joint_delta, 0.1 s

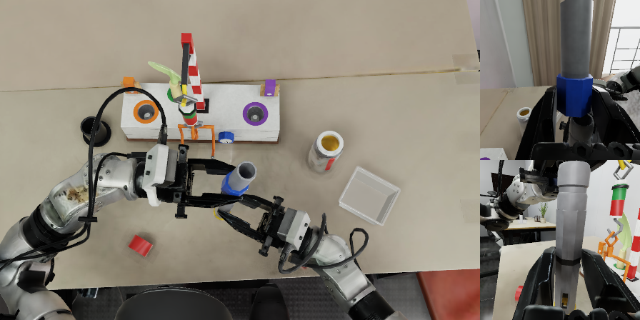R joints -6 -52 29 -21 51 -25 33, 230 -35 191, 38 89 25, 92 -39 -1, 25. L joints -56 51 -28 -19 -75 26 -40, 238 -45 287, -6 -100 5, -100 6 1, 32. Camera 79 -54 924, 29 0 -96, 1 -100 0

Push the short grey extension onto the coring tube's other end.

R500500500500500500500475 L510484490493529475488468
